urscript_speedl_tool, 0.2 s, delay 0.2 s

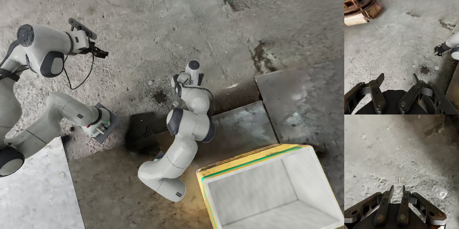R 130 1193 437, -1 100 -1, -32 -1 -95, 31. L -380 742 472, 27 87 41, 81 3 -59, 88. Camera 1274, 0 99 16, 100 0 0

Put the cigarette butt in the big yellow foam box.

speedl(in_tool([-0.001, 0.001, 0.100, 0.01, 0.00, 0.01]), a=5) # right
rq_move(167) # right
speedl(in_tool([0.000, 0.000, 0.000, 0.00, 0.00, 0.00]), a=5) # left
rq_move(0) # left
